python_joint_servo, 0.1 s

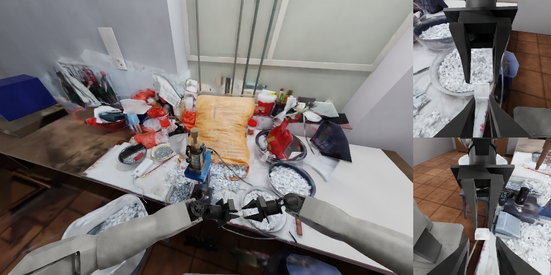R joints -24 -62 65 103 -34 11 45, 377 -114 153, -8 92 -39, 100 9 0, 36. L joints 27 44 -73 -106 29 8 23, 374 -74 144, 8 -90 -43, -100 -9 0, 19. Torso joints -305. Base. Camera 159 58 833, 74 2 -67, 2 -100 -1
right.servo_j([-0.418, -1.077, 1.133, 1.793, -0.586, 0.197, 0.792])
right.gripper.move(0.036)
left.servo_j([0.468, 0.775, -1.267, -1.853, 0.512, 0.140, 0.393])
left.gripper.move(0.019)
torso.move(-0.305)
base.move(0.000, 0.000, 0.000)

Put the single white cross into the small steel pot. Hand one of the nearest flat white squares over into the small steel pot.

right.servo_j([-0.418, -1.066, 1.136, 1.793, -0.580, 0.191, 0.786])
left.gripper.move(0.000)
